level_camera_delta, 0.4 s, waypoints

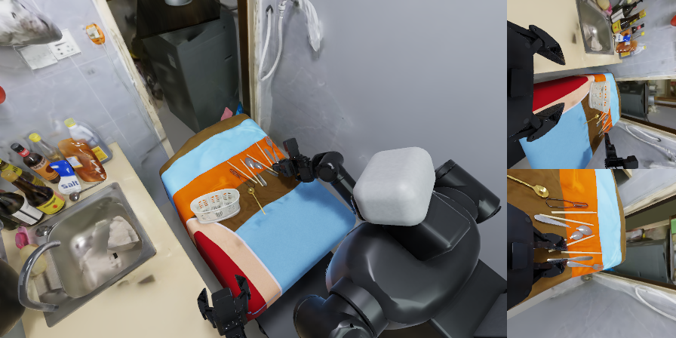R 112 986 682, -35 70 62, 87 1 49, 21. L -107 853 144, -31 60 74, 92 1 38, 92. Camera 1032, 0 83 55, 100 0 0

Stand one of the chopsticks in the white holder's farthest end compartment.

R474541526499500499499
